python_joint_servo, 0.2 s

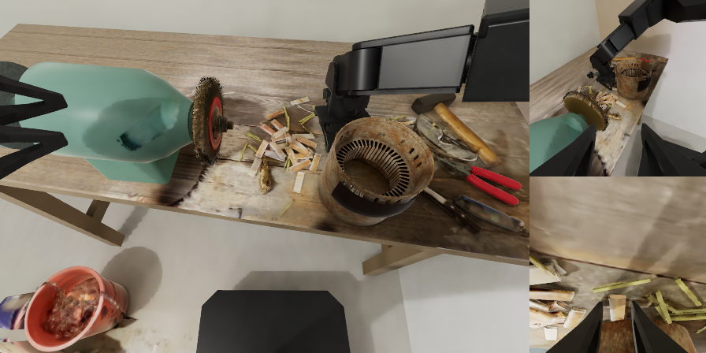R joints -79 23 109 -80 -115 -48 67, 555 -133 13, -28 -2 -96, 9 -100 0, 27. L joints -10 -59 25 129 94 -39 -53, 365 220 303, 37 -88 -29, -93 -37 -5, 45. Torso joints 13. Base. Camera 217 26 458, 50 1 -87, 0 -100 -1
right.servo_j([-1.384, 0.393, 1.908, -1.391, -2.003, -0.838, 1.177])
right.gripper.move(0.027)
left.servo_j([-0.175, -1.022, 0.438, 2.253, 1.636, -0.679, -0.916])
left.gripper.move(0.045)
torso.move(0.013)
base.move(0.000, 0.000, 0.000)

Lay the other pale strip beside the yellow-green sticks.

right.servo_j([-1.376, 0.388, 1.911, -1.376, -1.997, -0.832, 1.172])
right.gripper.move(0.028)
